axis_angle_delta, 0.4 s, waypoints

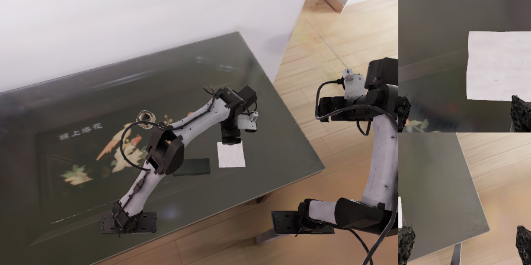R 272 -352 309, 47 1 -88, 1 -100 -1, 94. L 325 -64 82, 9 -10 -99, -100 -4 -8, 93. Camera -127 43 932, 47 1 -88, 0 -100 -2

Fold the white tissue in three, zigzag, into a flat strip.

right position: 0.0 0.0 0.0
left position: -0.4 -0.5 -1.9; rotation: 0.46 0.84 0.29 2.1; gripper: 9.4
